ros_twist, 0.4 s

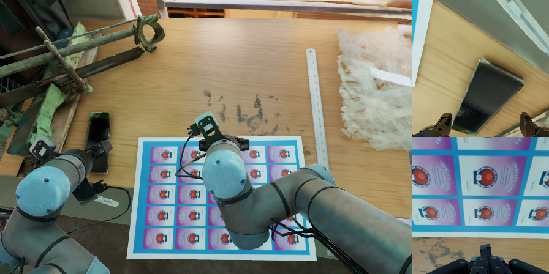R 494 33 59, 56 5 -83, -10 99 -1, 0. L 416 399 68, 52 24 -82, -52 85 -8, 88. Camera 196 6 802, 37 10 -92, 12 -99 -6

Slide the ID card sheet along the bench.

right_twist: {linear: {x: 0.000, y: 0.001, z: -0.060}, angular: {x: 0.00, y: 0.00, z: 0.00}}
right_gripper: {position: 0.000}
left_twist: {linear: {x: 0.069, y: 0.017, z: -0.002}, angular: {x: 0.20, y: -0.20, z: -0.52}}
left_gripper: {position: 0.088}
